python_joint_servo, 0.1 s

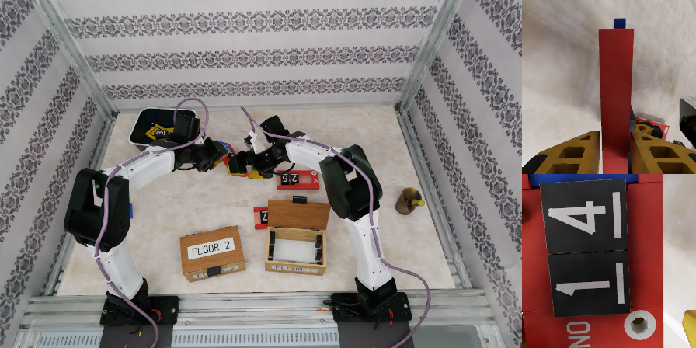R joints 29 126 92 -27 -44 22, 389 41 73, -2 78 -63, 33 -59 -74, 90. L joints -19 105 72 -17 20 -55, 431 99 110, 46 -51 -73, 31 -68 67, 16. Camera -167 -41 893, 56 2 -83, -1 -100 -3
right.servo_j([0.504, 2.204, 1.609, -0.463, -0.772, 0.378])
right.gripper.move(0.090)
left.servo_j([-0.339, 1.830, 1.260, -0.303, 0.350, -0.965])
left.gripper.move(0.016)

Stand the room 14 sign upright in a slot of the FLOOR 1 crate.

right.servo_j([0.505, 2.201, 1.625, -0.423, -0.769, 0.391])
right.gripper.move(0.091)
left.gripper.move(0.006)
